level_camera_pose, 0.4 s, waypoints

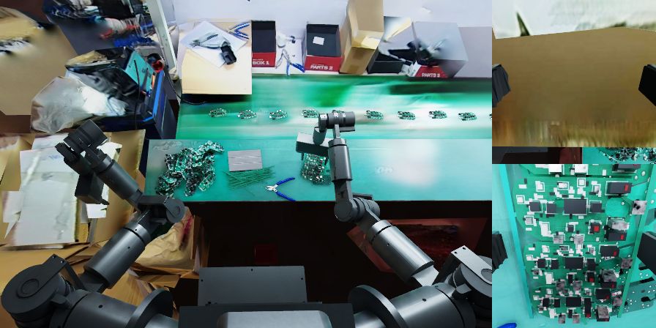R 305 1234 597, 10 99 -3, 96 -10 -28, 96. L -498 1065 394, 0 100 0, 2 0 100, 96. Camera 1266, 0 91 42, 100 0 0
R576809399510599497596490472096 L376766348500600500502500600096

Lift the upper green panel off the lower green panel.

R576811399513599497595486473096
